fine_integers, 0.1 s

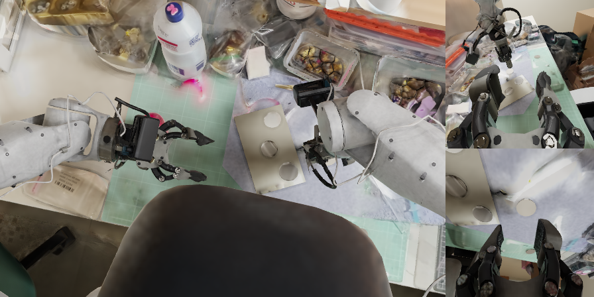R 386 -152 56, 0 0 -100, 42 -91 0, 50. L 311 68 173, 0 -100 1, -98 0 -18, 50. Camera 150 4 1100, 19 4 -98, 20 -98 0
38560,-15155,5596,30653,6804,-42,4960,31053,6773,17303,11128,-13383,13454,5003

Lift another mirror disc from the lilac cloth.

38991,-15749,5693,30673,6783,-45,4962,31052,6766,17311,11105,-13365,13462,4964
